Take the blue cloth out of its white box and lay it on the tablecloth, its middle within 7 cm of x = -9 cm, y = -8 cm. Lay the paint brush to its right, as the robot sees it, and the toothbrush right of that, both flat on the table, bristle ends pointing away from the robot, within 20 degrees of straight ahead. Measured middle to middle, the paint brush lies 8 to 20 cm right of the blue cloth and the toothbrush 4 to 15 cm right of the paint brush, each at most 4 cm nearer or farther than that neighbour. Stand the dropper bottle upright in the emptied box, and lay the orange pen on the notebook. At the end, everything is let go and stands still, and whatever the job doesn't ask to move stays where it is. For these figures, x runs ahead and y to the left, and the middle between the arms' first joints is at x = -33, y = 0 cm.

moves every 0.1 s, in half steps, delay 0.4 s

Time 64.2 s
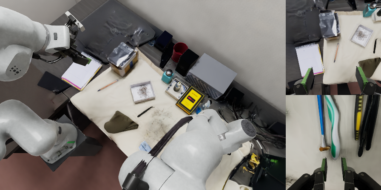C572 R580745256482598487562501422033e510603226 L438654344530589533571502430087e350606225

R494498500501500501483
R493498498501500501483
R493498498
R495498497
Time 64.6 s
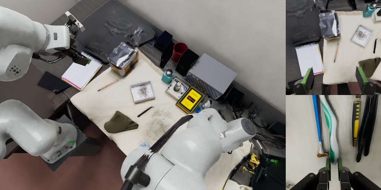C572 R582747256483598486562499422017e511606228 L438654344530589533571502430087e350606225

R495498497
R495498497
R495498497
R495498497
R495498497
R495498497
R495498497
R495498497
R495498497
R495498497
R496498498
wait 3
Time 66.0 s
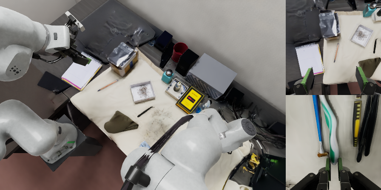C572 R582747256483598486562500422017e511605228 L438654344530589533571502430087e350606225

R503498503
R503498503
R503498503
R503498503
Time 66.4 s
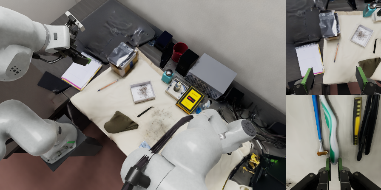C572 R581747256482597487562501422017e511605227 L438654344530589533571502430087e350606225

R503498503
R501486501
R501476499
R499454496
R498438489
R495432483
R494432478
R494452481494502500490
R495470483493502498490
R499484484492502497490
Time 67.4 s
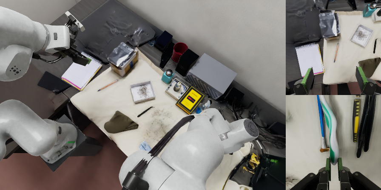C572 R582742257482598488562502422017e510603225 L438654344530589533571502430087e350606225

R502492485492502497490
R505494485490502495490
R506494486490502495490
R506494492493502495490
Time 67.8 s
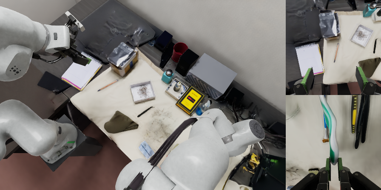C572 R580736256481598490563504422017e509598220 L438654344530589533571502430087e350606225

R504494496
R503496497
hold
hold
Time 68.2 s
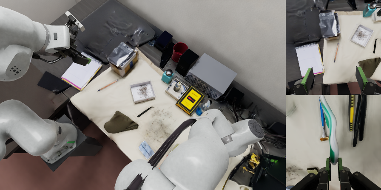C572 R580735254482598487562501422017e508598220 L438654344530589533571502430087e350606225

hold
hold
hold
R482500486
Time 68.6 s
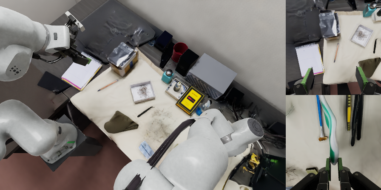C572 R581735254483598486562500422017e508598220 L438654344530589533571502430087e350606225

R465500472501498501490
R444500456
R431498446503496500490
R428498446504496499490
R422496446504496499490
R422496446507496499490
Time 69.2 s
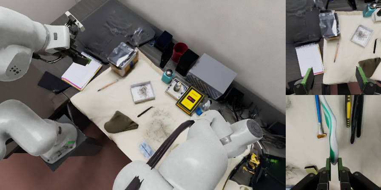C572 R579735251482597485562499422017e507597219 L438654344530589533571502430087e350606225

R425496449507496499490e522444381
R422496449508496500490e542446361
R421496453511498501490
R420494459514498504490
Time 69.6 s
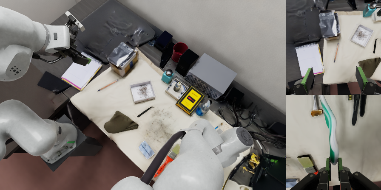C572 R569735242483597482565498424017e505591210 L438654344530589533571502430087e350606225

R414494464518500505490
R410494468519500507490
R417492473521502508490
R425490470519502507490
